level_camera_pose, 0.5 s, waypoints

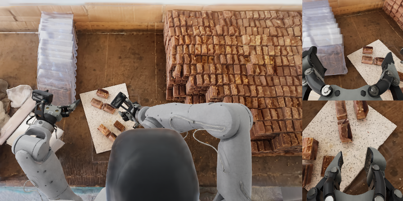R -125 1032 390, -63 64 43, 56 -1 83, 45. L -352 884 391, 25 26 93, 97 0 -26, 121. Camera 1112, 1 92 39, 100 -1 0
R469758348437564543556499583045 L412721348525526593597500474121

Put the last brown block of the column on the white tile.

R512758339473564572594499535045
